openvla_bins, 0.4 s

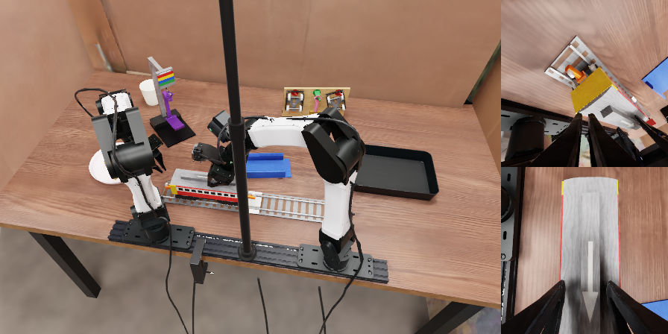R -112 35 1054, -49 52 69, 15 -73 66, 39. L -266 4 1053, 41 64 65, 74 -65 17, 5. Camera 919, 0 -66 -75

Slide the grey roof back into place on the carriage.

124 110 111 142 118 137 113 128 128 128 128 128 128 11
